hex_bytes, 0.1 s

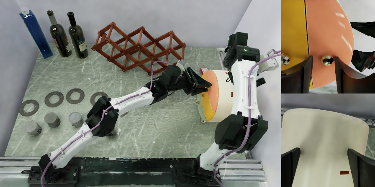R 443 674 473, 72 69 12, 13 4 -99, 81. L 320 735 494, 96 10 28, 9 -99 4, 36. Camera 944, 4 85 52, 100 -4 0

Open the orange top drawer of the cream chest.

8008008008008008001397FA801802800800800FFF
